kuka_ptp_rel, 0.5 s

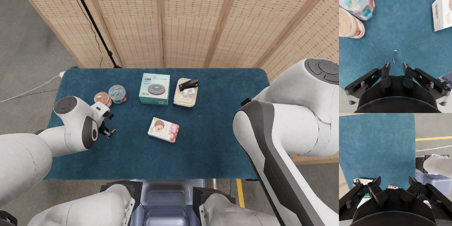R joints -1 -41 1 -152 0 112 46, 332 -251 319, 0 0 -100, -100 2 0, 85. L joints 19 -14 -3 -169 -1 155 1, 315 342 103, 0 1 -100, -49 -87 0, 40. Camera 147 7 854, 37 2 -93, 8 -100 1

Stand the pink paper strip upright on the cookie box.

L: PTP_REL {A1 0.56, A2 2.17, A3 -0.38, A4 0.09, A5 0.05, A6 2.05, A7 -1.58}
